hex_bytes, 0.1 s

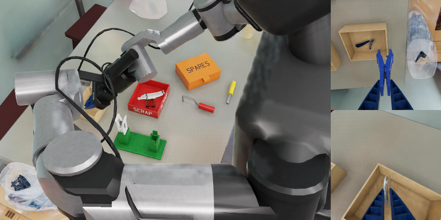R -266 902 644, -69 72 -9, -13 0 99, 8. L -304 773 445, -23 97 12, -46 1 -89, 14. Camera 937, 0 82 57, 100 0 0

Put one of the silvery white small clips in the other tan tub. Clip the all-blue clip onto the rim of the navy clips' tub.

7EB7FA817800800800FFF7F680781A7FD7FE7EBDF9
